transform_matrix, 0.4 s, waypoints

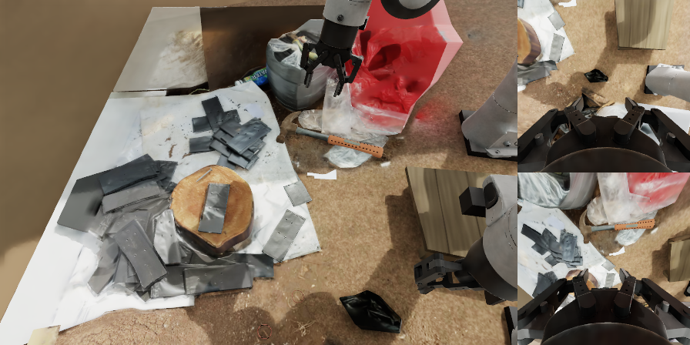R 533 -167 255, 11 27 -96, -96 26 -3, 63. L 326 301 313, -2 0 -100, -100 1 2, 85. Camera 589 463 806, 9 -54 -83, -99 -16 0
right matrix: -0.245 -0.964 0.105 0.533 -0.926 0.265 0.268 -0.167 -0.287 -0.032 -0.958 0.255; gripper: 0.063
left matrix: -0.011 -1.000 -0.021 0.326 -1.000 0.011 -0.004 0.301 0.004 0.021 -1.000 0.313; gripper: 0.085

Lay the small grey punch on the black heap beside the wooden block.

right matrix: -0.317 -0.936 0.152 0.598 -0.874 0.351 0.337 -0.121 -0.369 -0.026 -0.929 0.234; gripper: 0.053
